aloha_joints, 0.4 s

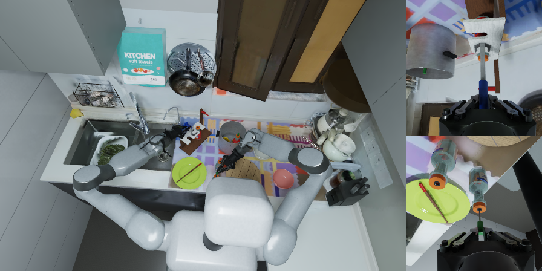R joints 47 58 -108 84 -116 -19 61, 390 -23 171, -41 57 -71, -82 -58 0, 11. L joints -33 -27 86 -98 96 1 -3, 641 170 258, 73 -57 -38, 62 79 0, 17. Camera -89 42 1349, 52 3 -85, 9 -100 2
[-0.580, -0.470, 1.498, -1.714, 1.674, 0.023, -0.047, 0.19, 0.829, 1.018, -1.887, 1.465, -2.022, -0.328, 1.069, 0.12]

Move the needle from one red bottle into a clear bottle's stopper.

[-0.579, -0.470, 1.498, -1.714, 1.674, 0.023, -0.047, 0.03, 0.821, 1.020, -1.888, 1.461, -2.025, -0.333, 1.064, 0.00]
